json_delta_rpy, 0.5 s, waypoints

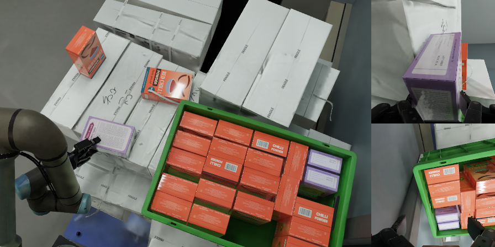R 373 -375 430, 47 -1 -88, 2 100 1, 88. L 425 451 29, 88 -31 -35, 33 -12 94, 65. Camera 244 -30 1271, 31 17 -93, 47 -88 0

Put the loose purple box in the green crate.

{"left": {"position": {"x": 14.0, "y": -10.5, "z": 54.6}, "rotation": {"roll": 13.4, "pitch": -2.3, "yaw": -6.9}, "grip": 0.34}}
